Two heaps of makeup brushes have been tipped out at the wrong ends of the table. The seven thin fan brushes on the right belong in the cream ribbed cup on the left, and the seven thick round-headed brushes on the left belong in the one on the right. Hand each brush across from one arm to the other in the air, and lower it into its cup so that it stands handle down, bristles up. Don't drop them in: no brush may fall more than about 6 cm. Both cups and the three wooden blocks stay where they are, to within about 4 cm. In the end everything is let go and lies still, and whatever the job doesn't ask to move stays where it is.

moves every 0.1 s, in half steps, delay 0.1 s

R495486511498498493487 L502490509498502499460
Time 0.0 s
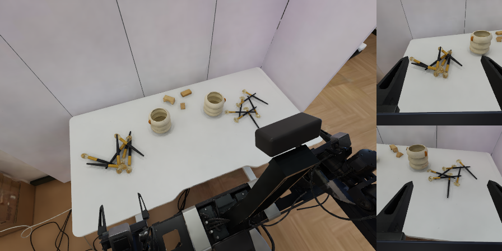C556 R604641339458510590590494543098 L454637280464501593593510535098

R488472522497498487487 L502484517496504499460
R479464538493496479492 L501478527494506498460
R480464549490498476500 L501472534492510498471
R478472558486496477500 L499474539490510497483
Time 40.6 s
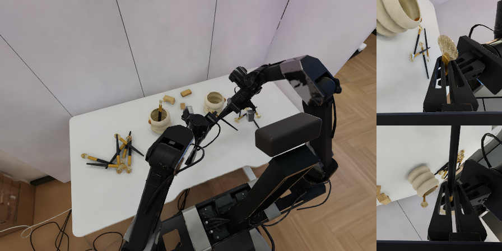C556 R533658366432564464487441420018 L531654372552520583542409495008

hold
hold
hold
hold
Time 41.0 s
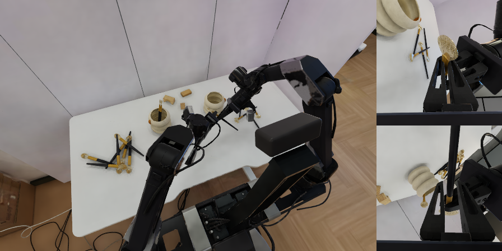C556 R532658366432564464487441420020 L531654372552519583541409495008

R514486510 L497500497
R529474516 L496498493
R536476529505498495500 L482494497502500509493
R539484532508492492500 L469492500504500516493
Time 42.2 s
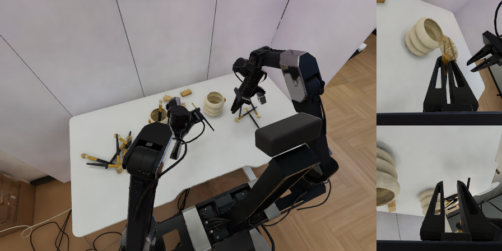C556 R552663380469589468504468405020 L509650374543530585574434486008

R538526535521478477500 L437480510507500527493
R538526533519478476500 L437478510507500527493
R537526533519476478500 L437476511509498527493
R537526531519476478500 L437478510509498527493
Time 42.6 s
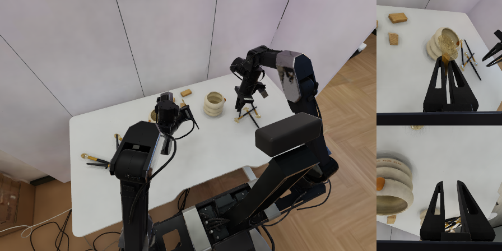C556 R559668386489597478516480403020 L498647376537534586586452482008

R537526531520476479500 L437480510509498527493
R535526530521476477500 L437478510509498527493
R536526529519478476500 L439478512509500527493
R534526528519476478500 L438478514508500529493
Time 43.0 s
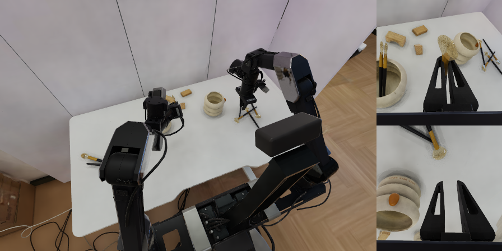C556 R567672393507599493531491405020 L487644378531536588593471479008

R536526529519476478500 L440482521508498529493
R535522524519478478500 L446486524508498525493
R521512514512486487500 L464490519506498516493
R518510511509488490500 L471498521503498513493
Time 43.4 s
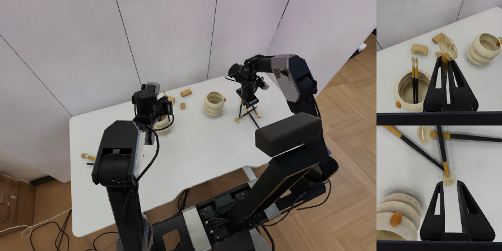C556 R573677398521598506543496410020 L477640382524535591597489478008

R519512516511486489500 L477504523503500513493
R519512514510488488500 L477502525503498511493
R516510511507492490500 L478502519501498511493
R510504507505496495500 L487500511500500506493
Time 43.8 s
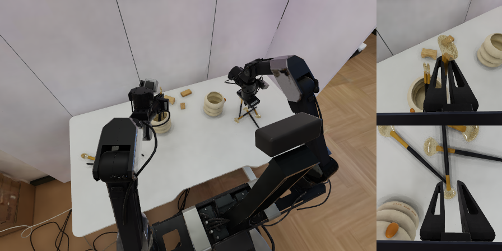C556 R576679401527595514551499414020 L474641386522535591597497477008

R509504505505494495500 L489498511501498504493
R510504507506494493500 L488502513502498507493
R510506507506494493500 L490504514502500507493
R510506509506492493500 L488506513500498506493
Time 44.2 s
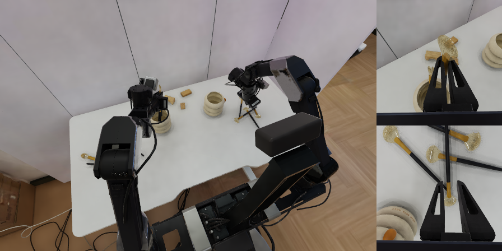C556 R578680402530593519554500416020 L473641388522535591597501477008

R510506507506492493500 L487502515500498506493
R507502504 L491500510
R504500501 L493500504
L494502500
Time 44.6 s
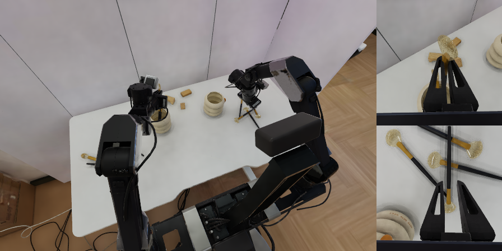C556 R579681403532592522557500418020 L472641390521535591597503477008

L494500500
L494500500
L494500500
L496500501
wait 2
